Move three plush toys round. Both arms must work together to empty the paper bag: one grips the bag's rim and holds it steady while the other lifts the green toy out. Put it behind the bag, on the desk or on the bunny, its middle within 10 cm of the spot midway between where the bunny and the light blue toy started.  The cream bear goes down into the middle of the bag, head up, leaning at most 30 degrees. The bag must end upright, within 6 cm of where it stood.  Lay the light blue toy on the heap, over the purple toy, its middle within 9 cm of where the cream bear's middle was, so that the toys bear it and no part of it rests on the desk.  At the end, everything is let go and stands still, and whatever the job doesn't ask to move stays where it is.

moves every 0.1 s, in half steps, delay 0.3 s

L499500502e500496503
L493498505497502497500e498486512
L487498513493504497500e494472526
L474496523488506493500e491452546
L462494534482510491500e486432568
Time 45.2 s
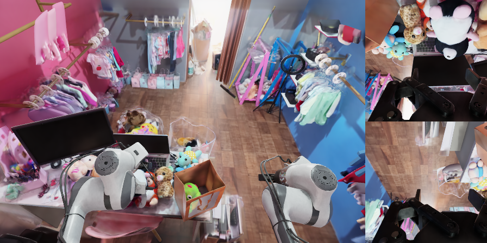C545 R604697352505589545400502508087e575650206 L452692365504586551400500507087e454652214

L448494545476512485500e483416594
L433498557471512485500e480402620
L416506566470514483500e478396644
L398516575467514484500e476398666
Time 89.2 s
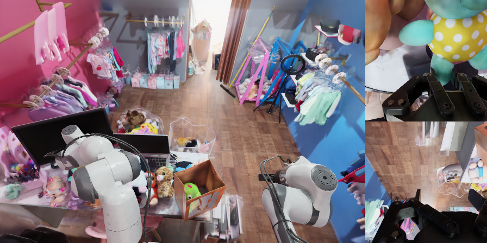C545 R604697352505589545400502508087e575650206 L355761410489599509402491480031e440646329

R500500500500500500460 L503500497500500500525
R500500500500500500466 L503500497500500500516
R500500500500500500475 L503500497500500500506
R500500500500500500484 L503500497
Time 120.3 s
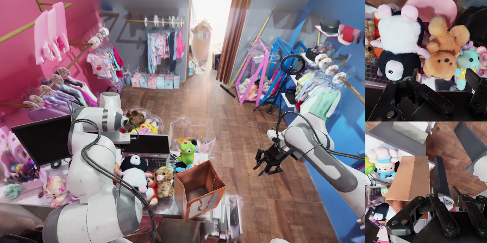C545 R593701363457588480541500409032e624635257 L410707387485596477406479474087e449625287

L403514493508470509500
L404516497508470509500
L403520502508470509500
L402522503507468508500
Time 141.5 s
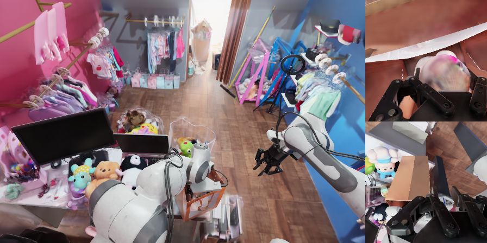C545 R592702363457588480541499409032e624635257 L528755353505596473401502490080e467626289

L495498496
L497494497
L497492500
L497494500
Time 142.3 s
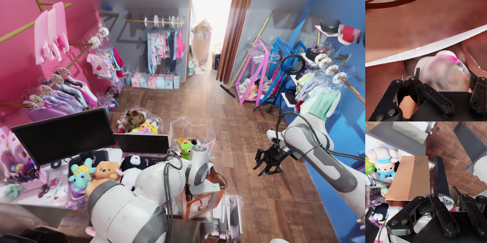C545 R592702363457588480541499409032e624635257 L528756353507597475400505492080e467625288

hold
L503500500499500502514
L502500501499500502507
L502500501499500502507
hold
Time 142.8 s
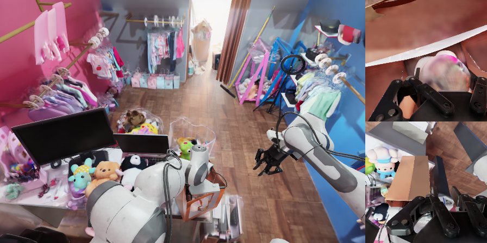C545 R592702363457588480541499409032e624635257 L527756353507597475400505492080e466625288

hold
hold
hold
hold
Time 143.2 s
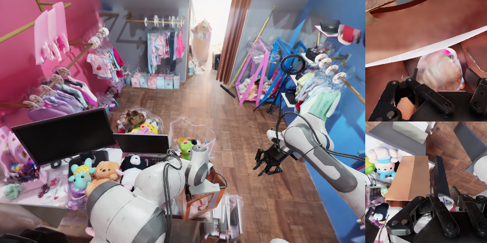C545 R592702363457588480541499409032e624635257 L527756353507597475400505492087e466625288

hold
hold
hold
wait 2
L499504502
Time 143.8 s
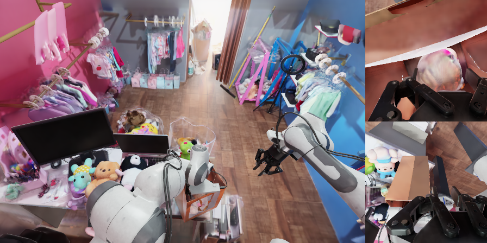C545 R592702363457588480541499409032e624635257 L528756353507597475400505492087e467625288

hold
hold
hold
hold
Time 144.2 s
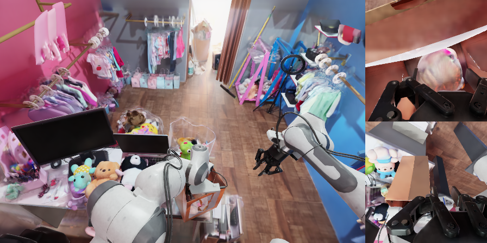C545 R592702363457588480541499409032e624635257 L528756353506596474400504492087e467625288

hold
L500478500
L498456499
L498428499
L496406499
L494374498
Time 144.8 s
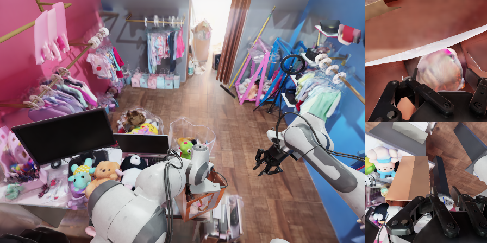C545 R592702363457588480541499409032e624635257 L528755353506596474400504491087e467625288

L490352497
L490338497
L490332497
L491336495
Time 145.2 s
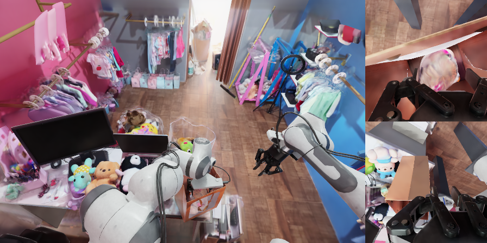C545 R592702363457588480541499409032e624635257 L529740353506596473400503492087e462624283

L491340495
L493366497
L494390501
L496434502
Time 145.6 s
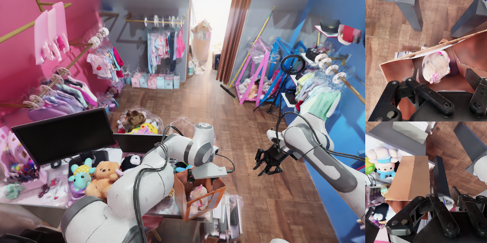C545 R592702363457588480541499409032e624635257 L528718353506596473400504491087e456624277

L496470502
L497494500
hold
L497504500
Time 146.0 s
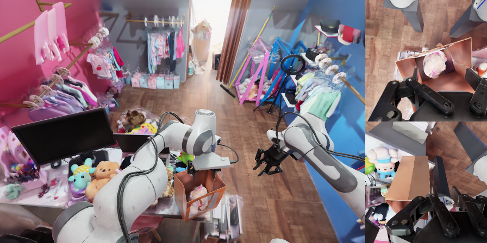C545 R592702363457588480541500409032e624635257 L528701353507596474400505491087e454624274

hold
hold
hold
hold
hold
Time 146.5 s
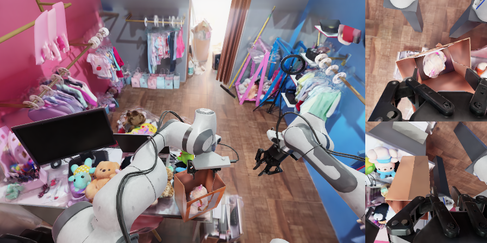C545 R592702363457588480541500409032e624635257 L528701353506596474400504491087e454624274

hold
hold
hold
hold
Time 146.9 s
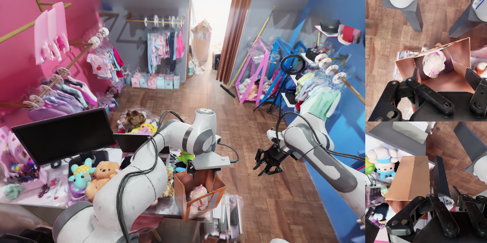C545 R592702363457588480541500409032e624635257 L528701353506596474400504491087e454624274

hold
hold
hold
hold
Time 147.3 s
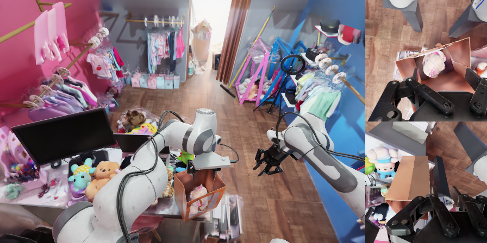C545 R592702363457588480541500409032e624635257 L528701353506596474400504491087e454624274

hold
hold
hold
hold
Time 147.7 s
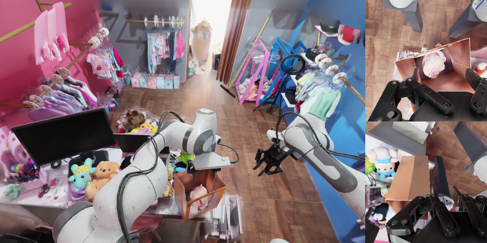C545 R592702363457588480541500409032e624635257 L528701353506596474400504491087e454624274

done
